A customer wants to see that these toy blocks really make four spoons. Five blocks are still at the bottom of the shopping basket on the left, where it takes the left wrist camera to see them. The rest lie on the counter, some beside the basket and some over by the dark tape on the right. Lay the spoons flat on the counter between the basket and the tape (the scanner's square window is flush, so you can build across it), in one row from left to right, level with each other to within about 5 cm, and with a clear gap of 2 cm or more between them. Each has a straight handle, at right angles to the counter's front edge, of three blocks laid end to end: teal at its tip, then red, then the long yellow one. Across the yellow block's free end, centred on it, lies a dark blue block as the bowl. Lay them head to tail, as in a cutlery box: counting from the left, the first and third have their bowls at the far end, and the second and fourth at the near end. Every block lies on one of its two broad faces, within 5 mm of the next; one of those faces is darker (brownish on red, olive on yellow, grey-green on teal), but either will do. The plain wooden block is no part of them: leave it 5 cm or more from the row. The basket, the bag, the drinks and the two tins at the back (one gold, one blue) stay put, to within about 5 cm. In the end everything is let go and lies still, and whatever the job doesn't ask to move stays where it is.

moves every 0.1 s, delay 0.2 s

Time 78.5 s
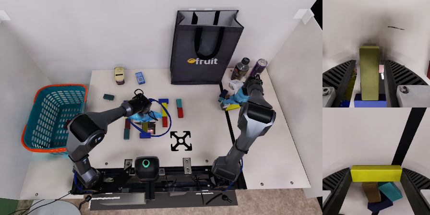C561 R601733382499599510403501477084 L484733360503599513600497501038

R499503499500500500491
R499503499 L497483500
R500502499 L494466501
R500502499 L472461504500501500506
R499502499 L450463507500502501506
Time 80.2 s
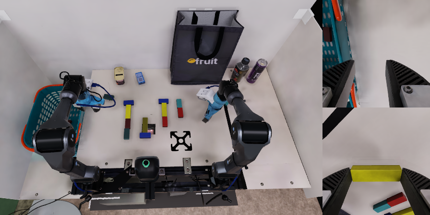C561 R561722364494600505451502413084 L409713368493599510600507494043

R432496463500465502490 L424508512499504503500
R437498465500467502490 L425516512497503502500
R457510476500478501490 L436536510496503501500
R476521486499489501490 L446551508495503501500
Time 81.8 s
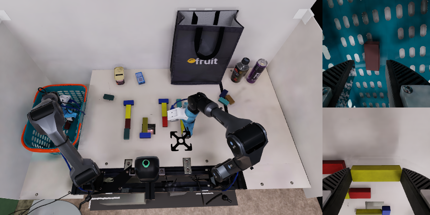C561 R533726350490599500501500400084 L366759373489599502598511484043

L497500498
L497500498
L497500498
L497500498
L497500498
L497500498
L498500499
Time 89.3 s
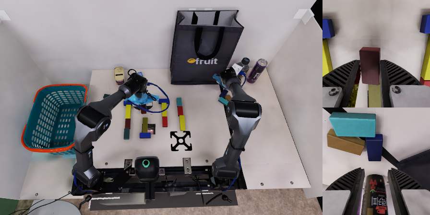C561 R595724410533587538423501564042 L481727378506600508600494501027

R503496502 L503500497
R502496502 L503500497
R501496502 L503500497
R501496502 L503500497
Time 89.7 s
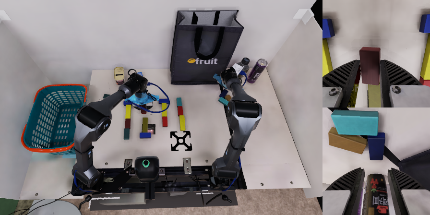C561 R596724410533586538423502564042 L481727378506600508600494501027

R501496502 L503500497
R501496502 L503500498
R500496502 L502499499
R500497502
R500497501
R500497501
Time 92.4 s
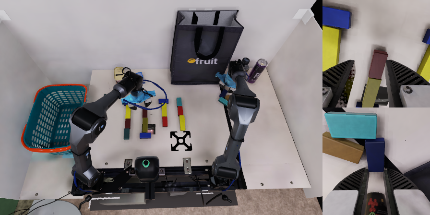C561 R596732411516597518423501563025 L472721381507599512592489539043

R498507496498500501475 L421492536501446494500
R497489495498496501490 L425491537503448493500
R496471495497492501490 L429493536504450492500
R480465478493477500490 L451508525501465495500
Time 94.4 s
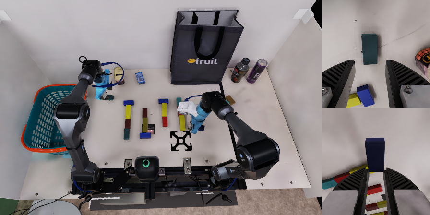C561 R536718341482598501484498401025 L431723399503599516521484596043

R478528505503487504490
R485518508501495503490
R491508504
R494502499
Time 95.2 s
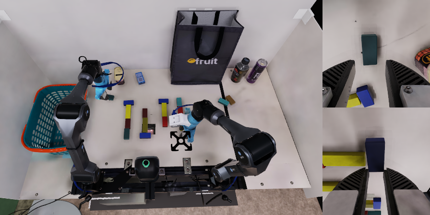C561 R530726342478598501501501400025 L431723399503599516521484596043

R496501497
R496501497
R497501498
R498500498
R498500498
R498500498
R498500498
R498500498
R498500498
hold
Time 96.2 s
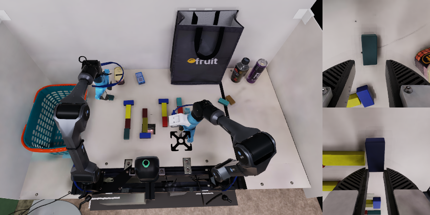C561 R530726342478597500501501400025 L431723399503599516521484596043

hold
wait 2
R498505501 L500508501500501500500
R496509504 L500515501500502501500
R494512506 L501521502
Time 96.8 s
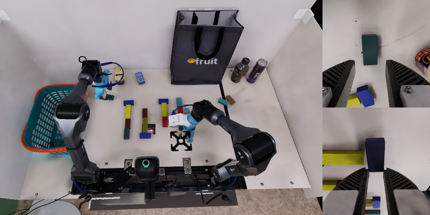C561 R530726342477597500501500400025 L431724399503599516521484596043

R494512507 L501525502
R494512508 L501526502
R494512508 L500526501
R496510506 L500518501
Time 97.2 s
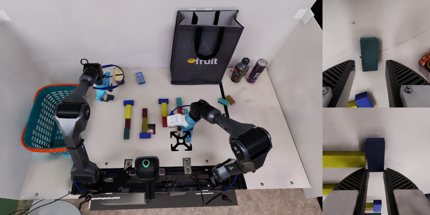C561 R528729343477597499502500400025 L431730399503599517520483596043

R500509505 L500510501
R502505503500501498514 L500505500500502500460
R502502502501500499514 L500503500500502500460
R502502502501500499511 L500503500499502500471
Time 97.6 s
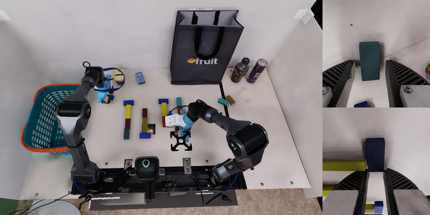C561 R526732344477597499502499400026 L431733399503599517521483596030

R502501503 L501503499499501500474
R502501502 L501503499499501500474
R502501502 L501503499499501500474
R502501502 L501503499
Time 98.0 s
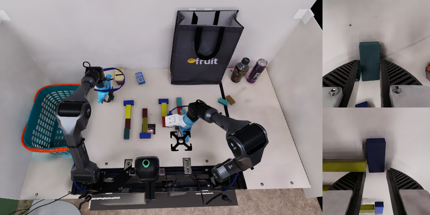C561 R526732344477597499502499400037 L431733400503599517522483596027

R502501502 L501503499
R502501502 L501503499
R505484504501503498500 L501503499
R508467506501505498500 L501503499
R524462519501509496500 L505487499500507501490
R541464529500512494500 L510471498500514503490
R557476539500515492500 L531470493499530505490
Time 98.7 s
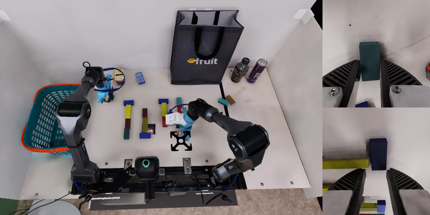C561 R528726346479598501498501400037 L431733400503598517523483596027

R565484543501516491500 L552472489499543506490
R567489545501516491500 L568478486501552507490
R568491545501516491500 L572481485503555507490
R568491545501516492500 L572483486507556506490
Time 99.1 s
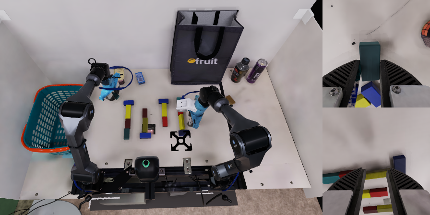C561 R547720361489599505479503402037 L446727398505599514559486579027

R568491545502516492500 L572483488510556505490
R568491546502516492500 L566486488511552504490
R568490545503516492500 L561488490511547503490
R565491543503516493500 L541499492505530503490
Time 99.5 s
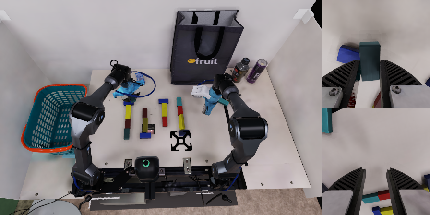C561 R570719379500600510461509409037 L473726391510599513597487522027

R563492541503516493500 L523509491498516505490
R544504527502512495500 L509509496497505504490
R526516515501507497500 L501504498498502503490
R511514505500503499500 L499497500
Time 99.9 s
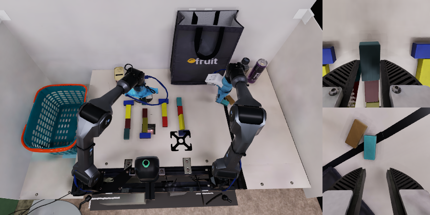C561 R587718391508599512449514415037 L482729388510599511599489502027

R505506504 L500493501
R504500501 L501493502
R504498501 L501493502
R504498500 L501493502
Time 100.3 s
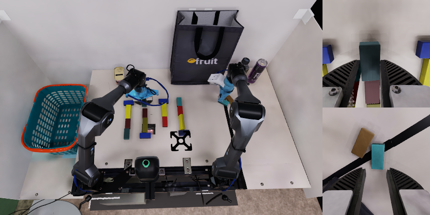C561 R588723392508599510447513416037 L481730387510599509599490502027

R503498500 L501493502
R503498500 L500493502
R503497500 L500494501
R503497500 L500496500
R503498500 L500496500
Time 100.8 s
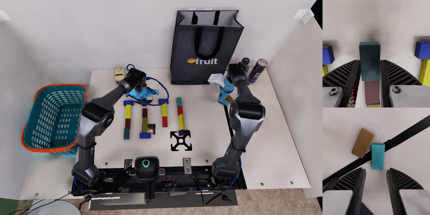C561 R588723392508599511447513416037 L481729388509599510600491502027

R503498500 L501496500
R503497500 L501496500
R503497500 L500496500
R503498500 L500496500
R503497500 L500496500
R503497500 L500496500
R503497500 L500496500
R503498500 L500496500
R504505500 L501503497499500501490
R504512501 L501510495498500502490
R503518501 L500515493498500502490
R503522501 L498519493497500503490
R503522501 L497517494497499503490
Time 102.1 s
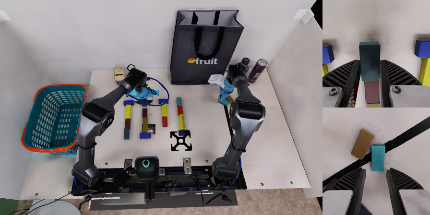C561 R589726392508599511447514416037 L482729387508599510600492500027

R503521501 L498513497
R504513501 L499509498499499501514
R503505501 L499508499499499500513
R503503501 L499507499499499500510
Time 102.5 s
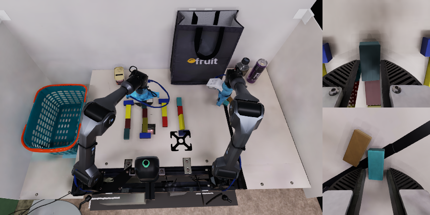C561 R589732392508599511447513416038 L481732386506600508600494500028

R503503501 L499507499
R503503501 L499508499
R503503501 L499508498
R503503501 L499507499
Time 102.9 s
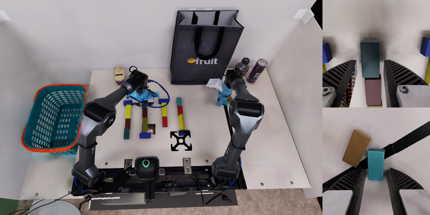C561 R589732392508599511447513416038 L481732386506600508600494500038

R503502501 L499507499
R503503501 L499507499
R503502501501501499462 L497489497502499500500
R503502501501501499462 L495471495504499499500
R503502500500501500474 L476462485506498500500
R502502499500500500474 L458459475508498501500
R502502499500500500474 L439469466509498502500
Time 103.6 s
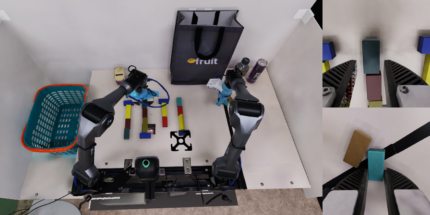C561 R589732392509599511446514417026 L478722383507599513600493499038

R502502499 L430477465511498502500
R498487498500502500490 L427480468513498502500
R494471497501505501490 L428480469514499501500
R476469483499512503490 L430480469514499501500
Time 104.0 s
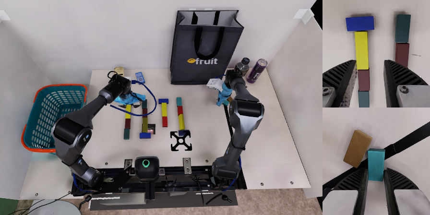C561 R589732392509599511446514417026 L459713371504597522600496501038

R458469471499519504490 L431480469514500501500
R441477462499523505490 L444484475512500502500
R434487456498524505490 L456488481510501502500
R433491454497525505490 L477495491506501500500
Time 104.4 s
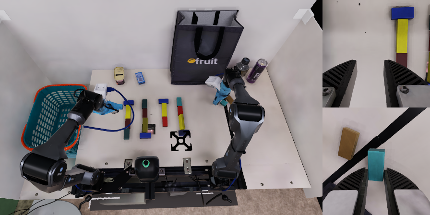C561 R576725384508599510430512430026 L434704358501592538600498501038

R433491454498525505490 L491500497
R434490454498526505490 L499502501
R434490454498526505490 L502503502
R434491454497526504490 L501503502
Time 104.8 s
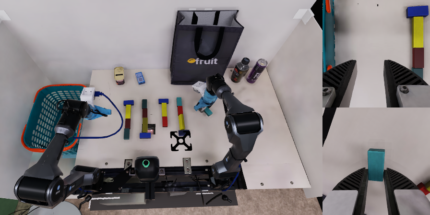C561 R556724370506600506415508448026 L430703356501591541600500499038

R433491453497527504490 L501503502
R433491452497527504490 L501503502
R433490452496527504490 L501503502
R441495460496523504490 L501503502
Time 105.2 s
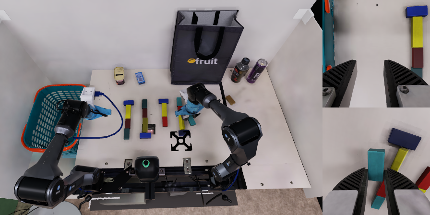C561 R531722354504600502403505477026 L430703356501591541600499499038

R447499469497520503490 L501503501
R460507488498512502490 L501503501
R471515501499507501490 L501502501
R483510505
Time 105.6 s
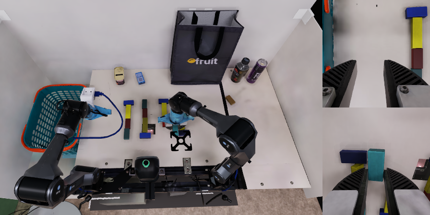C561 R517723344503600499400503496026 L430703357502591541600498500038

R489503504
R492496502
R494495501
R494495501
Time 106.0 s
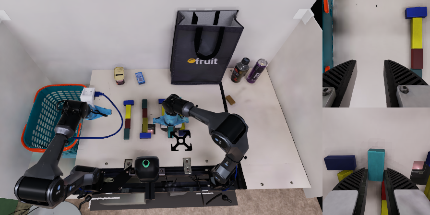C561 R514727345504600498400504498026 L430703357502591542600498500038

R495495501
R495495501
R495495501
R494495500
R494495500
R496496500
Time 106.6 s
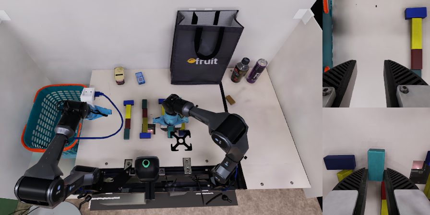C561 R514727345503600498400503499026 L431703357502591542600498500038

R497497500
R497497500
R497497499
R496496499
R496496499
R497497500
R497497499
R497497499
R497497499
R497497499
R493500501
R489503503
R488507505
R488510506
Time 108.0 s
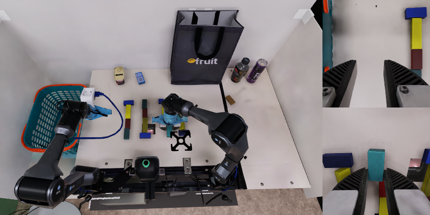C561 R512727346503600499400503498026 L431703357502591542600498500038

R489511507
R489512507
R492507505
R495503503
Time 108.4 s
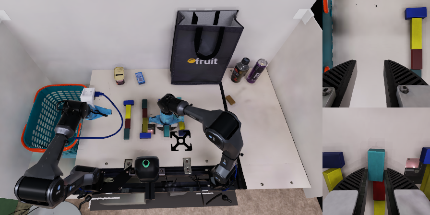C561 R509731348503600498400503498026 L431703357502591542600498500038

R497500502501500501514
R497499501500500501513
R498499501500500501510
R498499500
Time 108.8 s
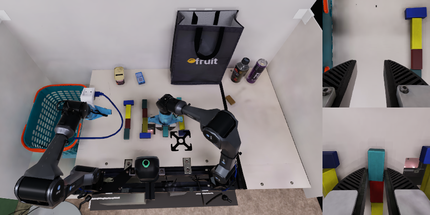C561 R508732349503600498400503499037 L431703357502591542600498500038

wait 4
R500485500
R500470499
R510471507501500500508
R522477513500500500508
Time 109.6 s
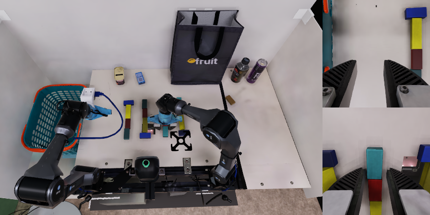C561 R507728349502600499400502499039 L431703357502591542600498500038

R529492518500500500505
R533501520
R522502512
R513501504
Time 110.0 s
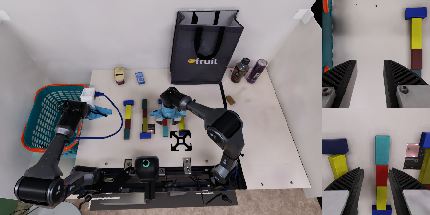C561 R513725355501600499400501500045 L431703357502591542600498500038

R506499500
R504499499
R504499499
R504499499
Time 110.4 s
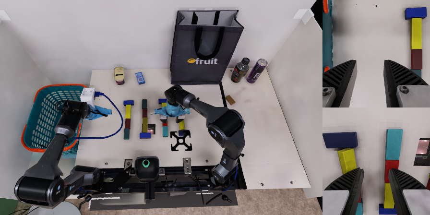C561 R516726356502600498400502499045 L431703357502591542600498500038

R503499499
R503499499
R503499499
R502499500
R502499500
R502498500
R502498500
R502499500
R502499500
R502498500
R502498499
R502498499
R506503500
R511508500
R516508500
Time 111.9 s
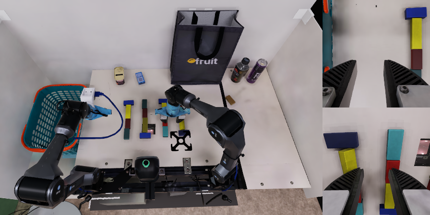C561 R516726356502600498400502499045 L431703357502591542600498500038

R518505499
R519501500
R519499500
R522497500
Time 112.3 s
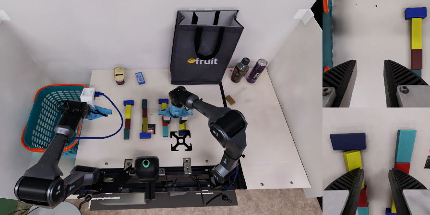C561 R522728356502600498400502499045 L431703357502591542600498500038

R524495499
R525493499
R525492499500499499500
R517494498
